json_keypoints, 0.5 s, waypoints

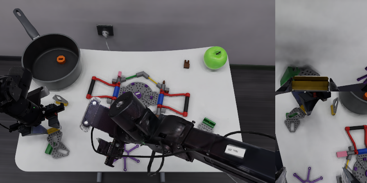R 221 56 195, 29 58 -76, 94 -33 11, 65. L 256 232 59, -11 -35 -93, 27 -91 31, 40. Camera 19 -13 841, 42 -2 -91, 0 -100 2
{"right": {"points": [185.9, -13.3, 286.5, 181.1, 70.5, 190.8, 261.1, 42.4, 200.2]}, "left": {"points": [268.8, 274.4, 170.9, 264.2, 205.1, 68.5, 247.9, 259.7, 49.8]}}

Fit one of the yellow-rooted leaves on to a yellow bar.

{"right": {"points": [185.9, -13.3, 286.5, 180.8, 70.6, 190.6, 261.4, 42.2, 200.1]}, "left": {"points": [273.2, 238.9, 181.9, 252.6, 151.5, 101.7, 239.0, 164.0, 94.1]}}
